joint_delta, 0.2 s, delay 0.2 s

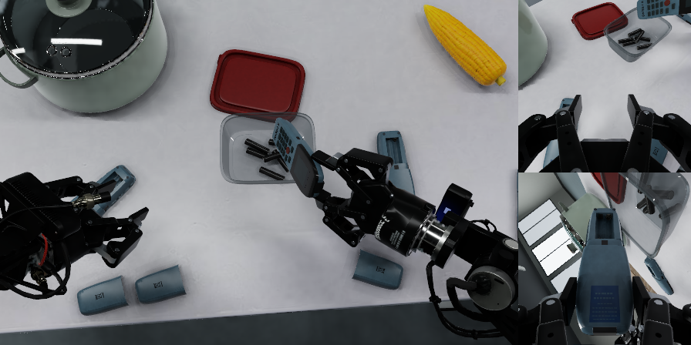R joints 21 -29 29 83 -9 19 5, 385 -56 134, 54 81 -23, -60 18 -78, 53. L joints -87 48 53 -111 88 22 13, 344 204 121, 55 -45 -71, -63 -78 0, 59. Camera 147 11 877, 30 1 -95, 2 -100 -1

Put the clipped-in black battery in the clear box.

R499403493581380440514460 L500500500500500500500501
